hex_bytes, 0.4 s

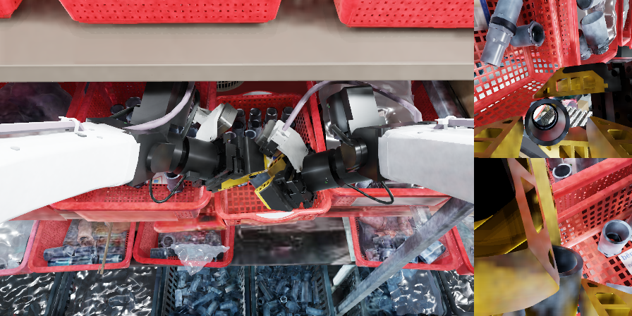R 50 489 296, -75 65 17, 36 19 91, 33. L 25 461 304, 81 57 17, 59 -80 -13, 46. Camera 617, 0 81 58, 100 0 0

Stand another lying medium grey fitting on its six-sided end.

800800800800800800FFF8017FE8658038148007FB
